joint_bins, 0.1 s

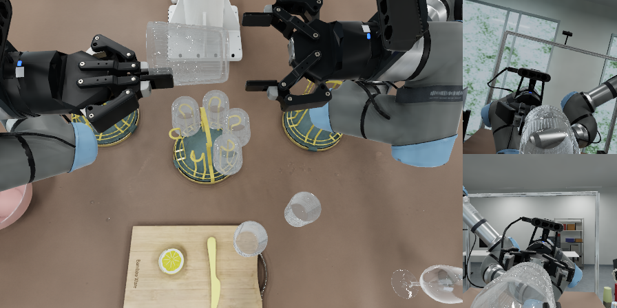R joints 61 -33 55 43 131 52, 594 -65 514, -6 100 -1, 100 6 -1, 7. L joints -58 -144 -66 -213 -126 -61, 564 37 526, -1 -100 0, -97 1 25, 88. Camera 834 -16 815, -40 9 -91, 7 100 7

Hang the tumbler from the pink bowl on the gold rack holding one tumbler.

128 128 128 128 128 128 0 129 126 129 129 128 129 255
